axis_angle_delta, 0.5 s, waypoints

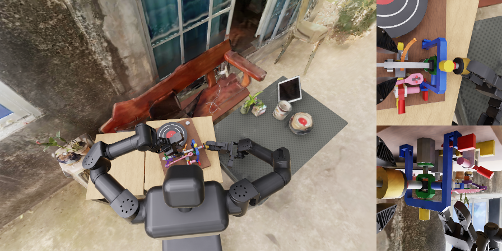R 397 -160 130, 28 96 1, -3 0 100, 53. L 352 10 180, 13 -50 -85, -97 -25 -1, 36. Camera -93 -20 1300, 49 -3 -87, -9 -100 -2

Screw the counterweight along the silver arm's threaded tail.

right position: -0.3 0.2 -0.1; rotation: 0.26 -0.97 0.02 17.6; gripper: 5.4
left position: 0.0 0.0 0.0; rotation: 0.47 -0.48 0.74 0.1; gripper: 3.6
